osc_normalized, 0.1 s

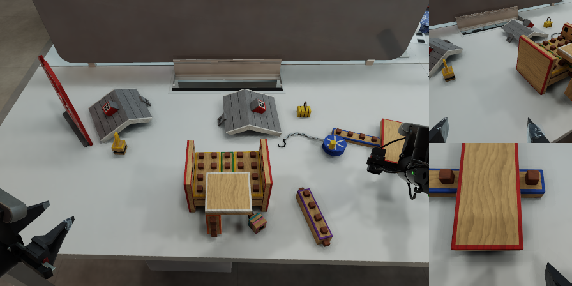R 467 -425 51, 66 -21 -72, -30 -95 0, 87. L 245 296 216, 84 -45 -31, -47 -88 0, 59. Camera -1 -1 701, 64 4 -77, 2 -100 -3

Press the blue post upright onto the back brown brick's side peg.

[0.041, -0.013, -0.026, -0.002, -0.007, -0.004, -1.00, 0.000, 0.000, 0.000, 0.000, 0.000, 0.000, -0.36]
